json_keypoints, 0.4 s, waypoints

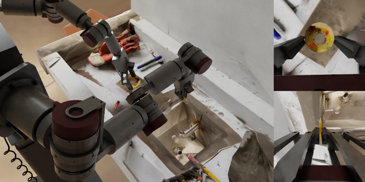R 598 -255 38, 22 8 -97, -97 6 -22, 5. L 465 -28 23, 24 -23 -94, -72 -70 -1, 76. Camera -30 -725 957, 39 52 -76, 80 -60 0
{"right": {"points": [571.5, -264.0, 154.5, 610.3, -255.4, 40.5, 585.6, -253.9, 35.0]}, "left": {"points": [436.9, 0.1, 136.5, 431.0, -61.1, 22.9, 499.6, 5.6, 23.7]}}

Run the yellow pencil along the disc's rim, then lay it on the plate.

{"right": {"points": [567.0, -206.1, 210.4, 600.1, -160.5, 104.0, 581.5, -153.4, 103.1]}, "left": {"points": [436.8, 0.2, 136.4, 433.2, -58.9, 22.8, 497.4, 3.5, 23.6]}}
